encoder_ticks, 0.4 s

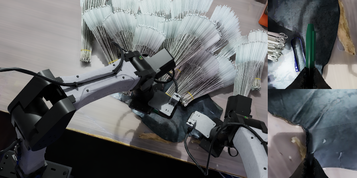R joints -2 85 43 -45 -8 -72, 230 -235 23, 4 13 -99, 94 -34 -1, 9. L joints -39 111 82 -52 17 63, 273 -38 70, -9 -32 -94, -97 24 1, 9. Camera 15 7 864, 36 2 -93, 25 -96 7
2029,3019,2537,1534,1959,1228,9,1600,3316,2986,1453,2246,2760,9

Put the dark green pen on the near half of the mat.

2029,3030,2530,1547,1958,1227,34,1600,3316,2984,1453,2246,2760,4
